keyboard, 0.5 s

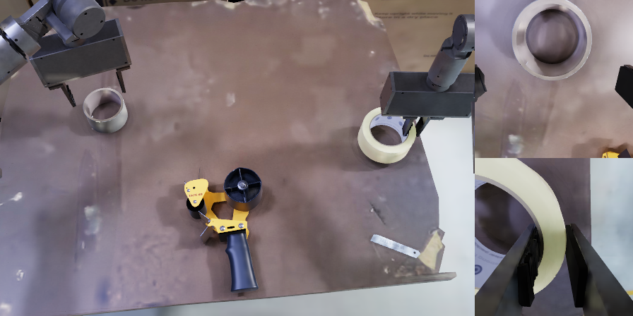R 354 964 557, 1 100 0, 100 -1 -3, 17. L -282 921 617, 1 100 -1, 95 -1 32, 95. Camera 1038, 0 89 45, 100 0 0

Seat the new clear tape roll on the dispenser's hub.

R> a116 r48 s50 i2 l1 x17
